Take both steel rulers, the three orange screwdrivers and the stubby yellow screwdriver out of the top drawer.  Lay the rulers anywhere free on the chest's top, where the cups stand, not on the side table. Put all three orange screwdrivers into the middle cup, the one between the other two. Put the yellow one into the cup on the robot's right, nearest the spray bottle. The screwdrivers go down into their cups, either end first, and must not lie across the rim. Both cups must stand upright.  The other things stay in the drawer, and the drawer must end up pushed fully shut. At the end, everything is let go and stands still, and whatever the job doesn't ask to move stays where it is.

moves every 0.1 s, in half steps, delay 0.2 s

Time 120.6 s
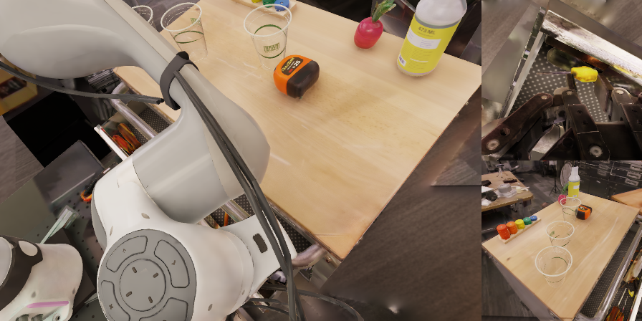C559 R479633271507599515405503530025e397525342

R501370520474458508490
R523372543480454503490
R538386562486452503490e454484503
R547424575492458505490e478488499
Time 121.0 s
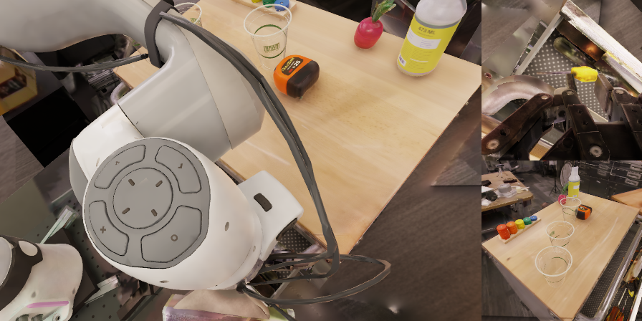C559 R481619272503600503401502511025e391522343

R551452577496464506490
R551470577499468508490
R532478554501478508490
R529490546501480508490
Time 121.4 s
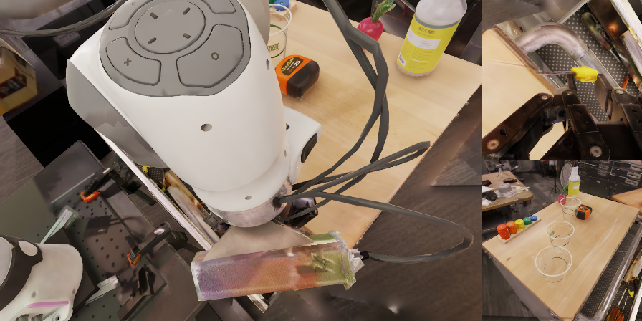C559 R490609282504600498401504490025e387521343

R525498541503480510490
R525502541503480510490
R523502539503482508490
R516498535503486508490
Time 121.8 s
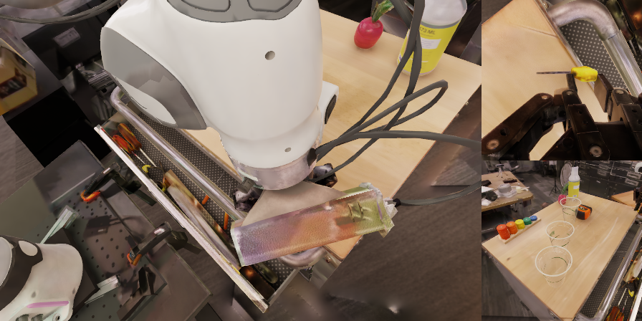C559 R498609290504600498402503478025e390521343

R510494529503488508490
R501498522502492506490
R495502514502494506490
R491508511502496506490
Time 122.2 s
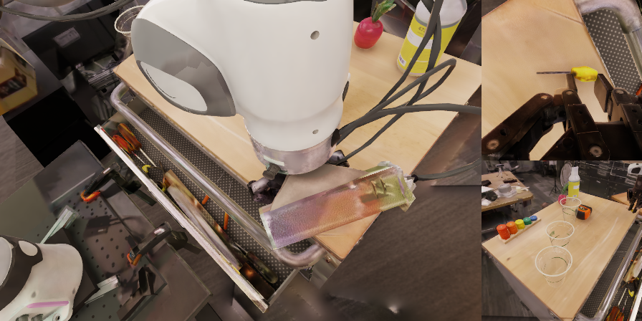C559 R502610293503600499404503472025e392522342

R493510508502496506490
R495510510502496504490
R499506510
R499500510
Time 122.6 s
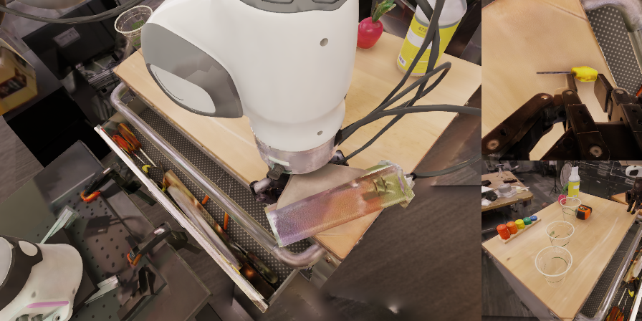C559 R501613294501600499404501470025e393522342

R501496508
R499496508
R499496508
R499496508
R499496508
R496496506
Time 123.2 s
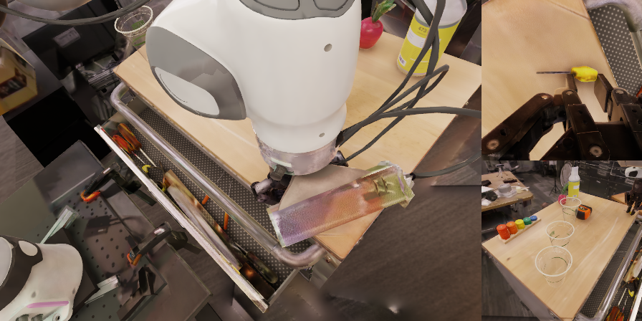C559 R501614294501600499405501470025e394523342

R496496504
R494498502
R496498500
R496496500
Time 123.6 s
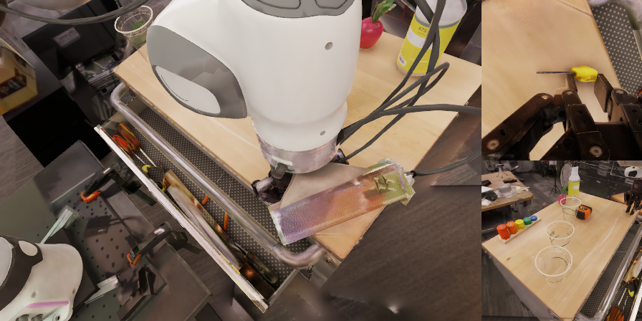C559 R501613295501600499405501469025e394523342

R496498500
R498498500
R498498498
hold
hold
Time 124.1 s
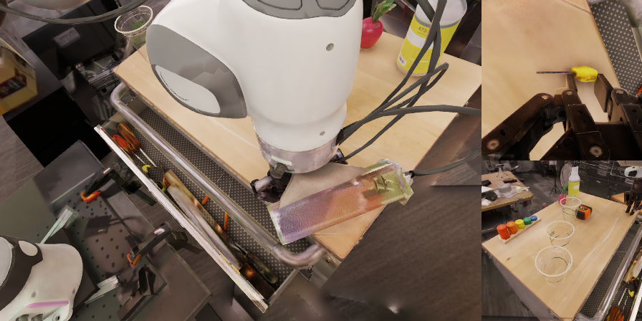C559 R501613295500600500405500470025e394523342

hold
hold
hold
hold
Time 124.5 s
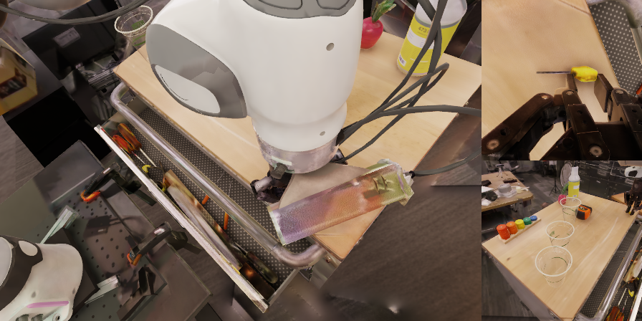C559 R501613295500600500405500470025e394523342

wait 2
R500500502500500500514
R500502502500500500509
R500490502500500500515
R500480502500500500508
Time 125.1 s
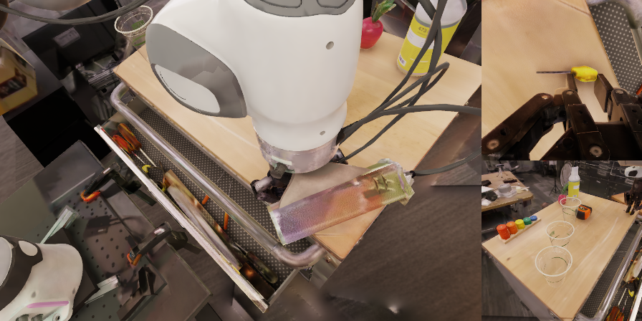C559 R501613295501600500405500469028e394523342

R498466498510516495505
R496458494521534491500
R493468492535558484500
R488480493545574481500
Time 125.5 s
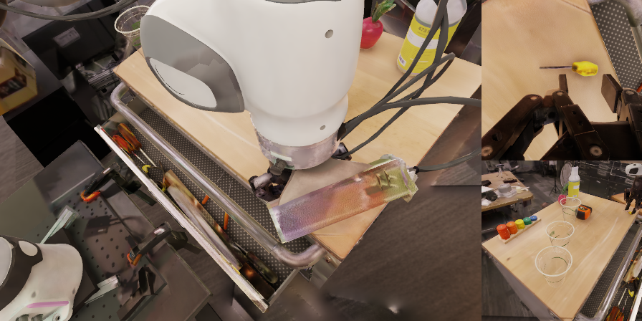C559 R502609295503600502404504473040e393522342

R482492497553582481500
R480498499557586480500
R482500499557588478500
R482500497557588478500
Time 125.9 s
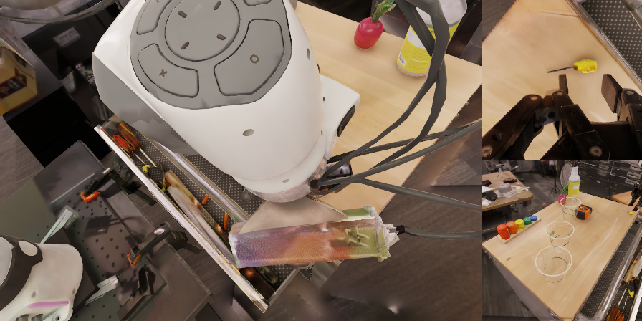C559 R503607293519596521402517510040e390519342

R480502497555588478500
R476508498555588480500
R474514498557588482500e448422467
R474518498557588484500e450426467
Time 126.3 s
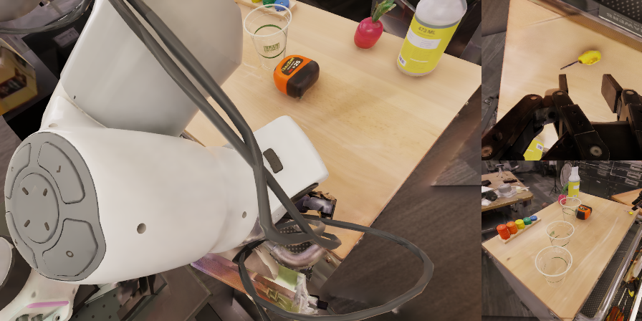C559 R503604293541585532415523548040e385515341

R474522496557586486500
R474524498557586488500
R484542501544564495500
R492560505530544502500
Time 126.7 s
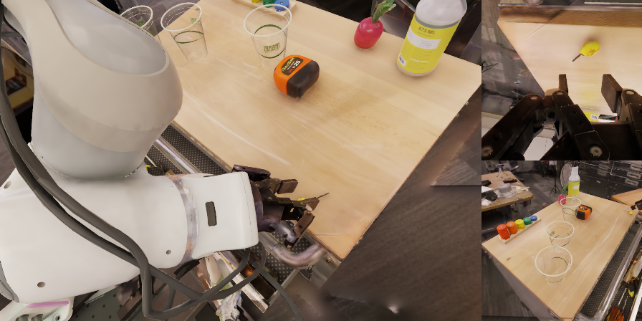C559 R503603292566568532446514583040e378510339

R496556504518526507500
R500542498511516509500
R502530498507512510500
R502524498505510510500
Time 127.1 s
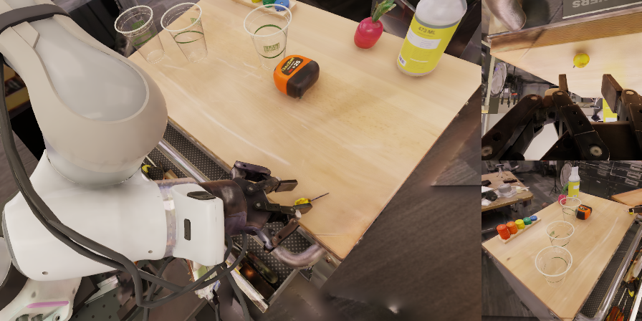C559 R502608293575560527464503593040e376508338

R498524500505508510500
R496524502505508510500
R496520502503506508500
R496514502502504506500
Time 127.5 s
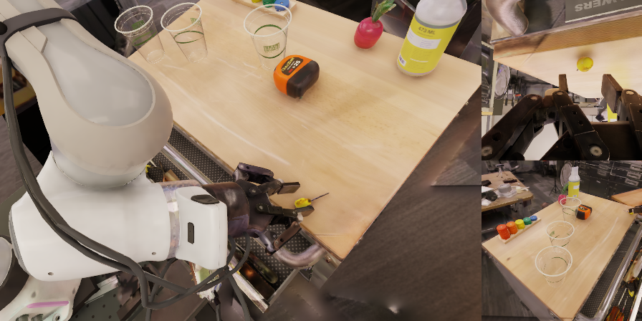C559 R503609292575560526465502594040e378508338

R498508502
R498504500
hold
hold
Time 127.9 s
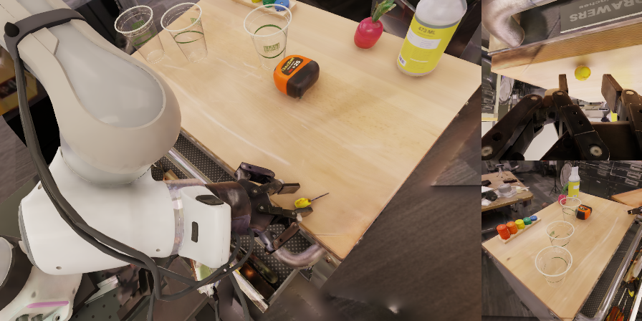C559 R503611292574562525468500595040e379506337

hold
hold
hold
hold
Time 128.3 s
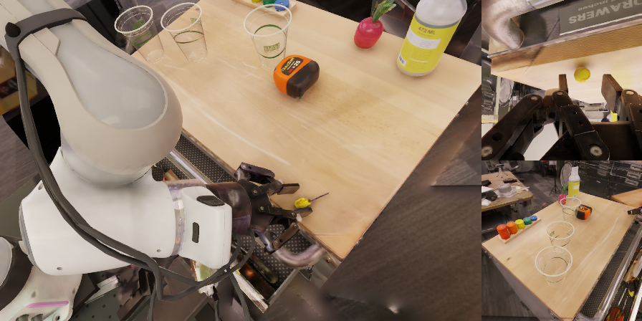C559 R503611292574562526468499595040e380505337

R502502500
R504508500
R506512500498500498494
R510516499498500498494
R510512499
R510506497
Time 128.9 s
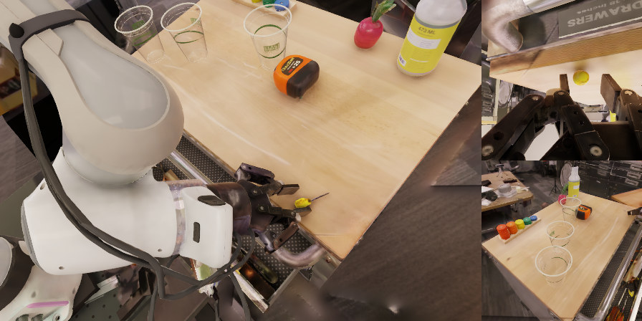C559 R502612293573563526468499595036e380505337

R510502495500500496466e506508504
R508500495498500496466e504508504
R508500495498500496469
R506500498498500496479
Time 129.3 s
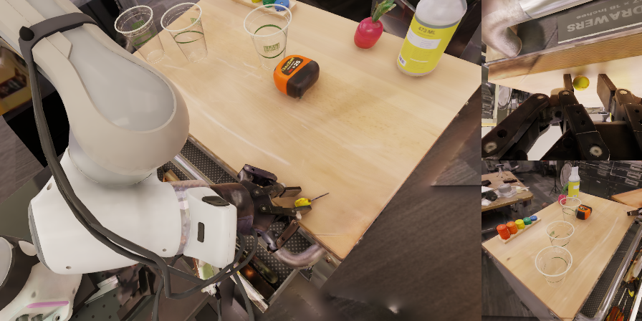C559 R503613293573563526468499595026e381506337

R506500498498500496484
R504500498500500496485
R504500498500500498485
hold
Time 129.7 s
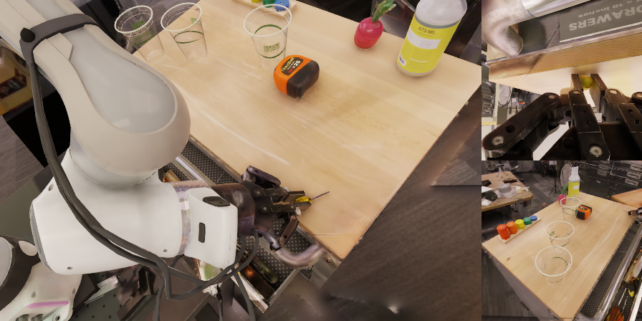C559 R504613293574563526468499595015e382506337

hold
hold
hold
hold
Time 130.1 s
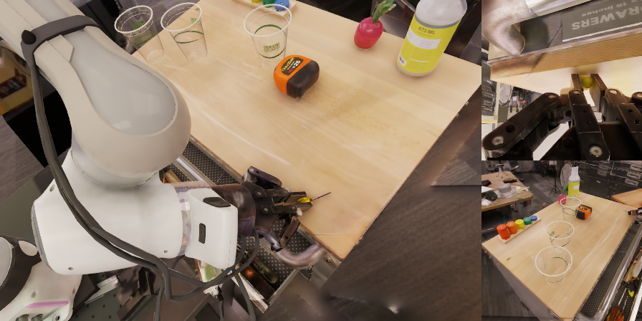C559 R504613292574562525468500595015e382506337

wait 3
R496472506497500508490
R495442510493500518490
R493416516492500527490
R492400525492502529490
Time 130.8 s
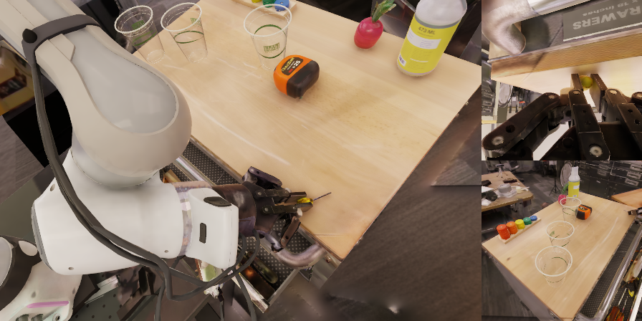C559 R504612292573564525467501594015e381506337

R483402541494504530490
R477412550496506530490
R474426568496508530490
R473438580496508530490
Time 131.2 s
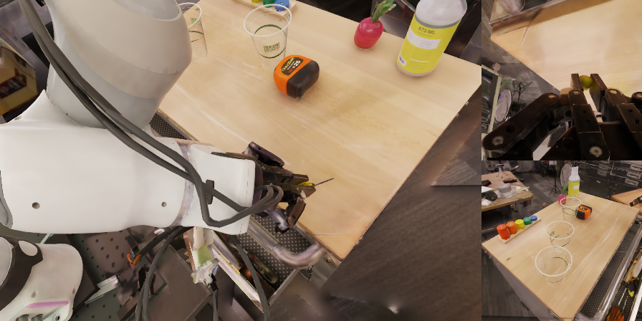C559 R504600295563575521466503594015e374499332

R474446590496508528490
R476448594496508528490
R476444598496508528490
R476442602494510528490
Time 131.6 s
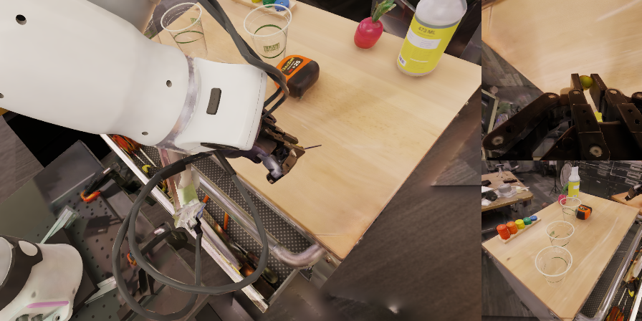C559 R501591307551584517467501594015e367491326

R475436612494510532490
R473432616490510535490
R476428620488510535490
R476426622484512535490
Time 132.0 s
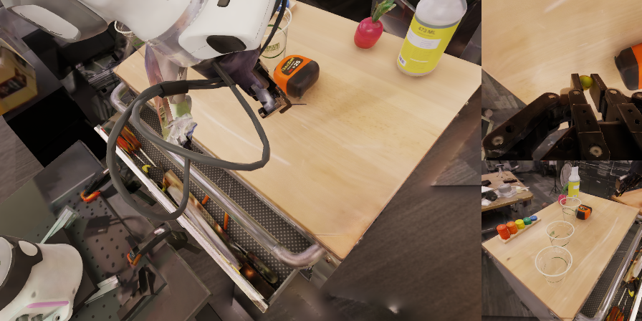C559 R498584324537592513469499595015e362491325

R484436623484512535490
R494446625484510533490
R508468628486510531490
R516484631486508529490
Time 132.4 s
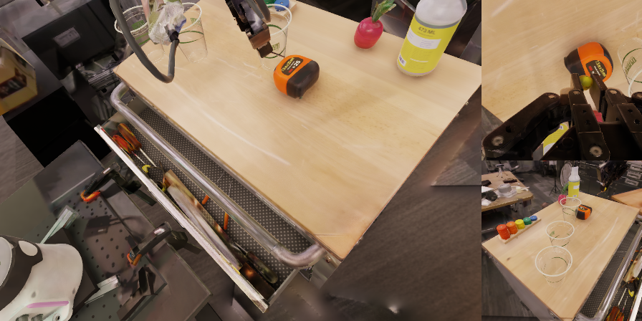C559 R493576345520598508470498596015e362494327

R523494633486506527490
R525496635486506525490
R524490593489506515490e589524516
R521484551490506507490e557512506
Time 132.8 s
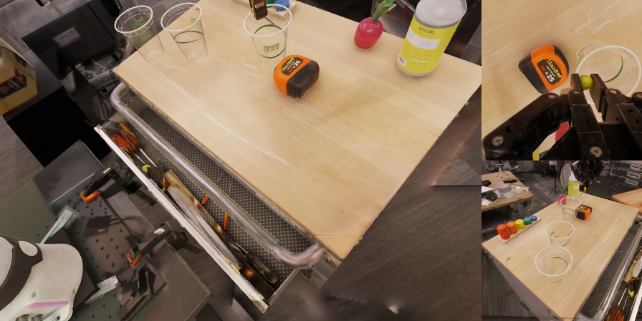C559 R493576366504600504472497596015e373497331

R515476515492504501490
R508470501494504500490
R504468498496504498490
R504470498496504498490
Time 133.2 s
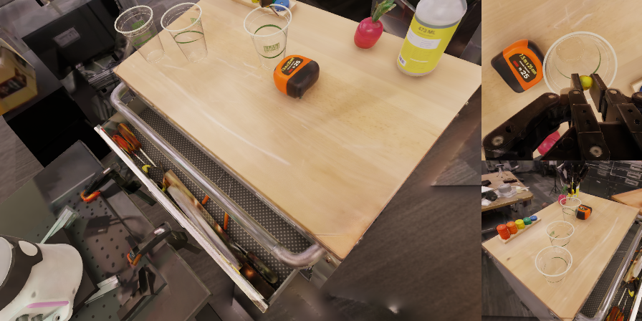C559 R495578375499600501472499596015e383501334

R502474498
R500480498
R498486498
R498492498
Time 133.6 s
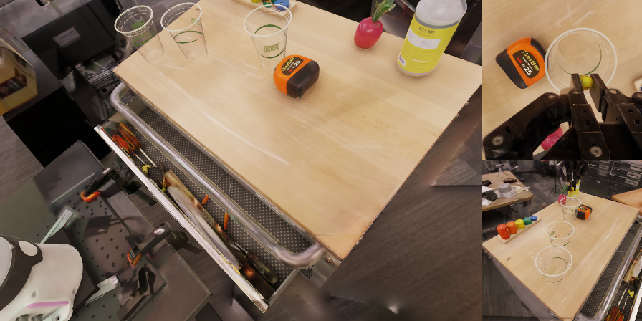C559 R495576375500600498474502596015e383501334

R498496498
hold
hold
R498504500
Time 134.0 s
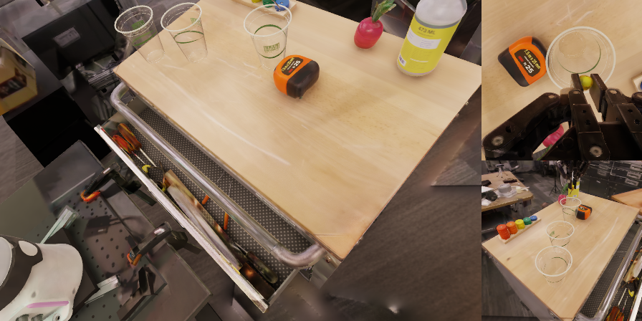C559 R496574375500600499474501597015e383500333

R498506500
R498506500
R498506500
R498506500
R498504500
R498504500
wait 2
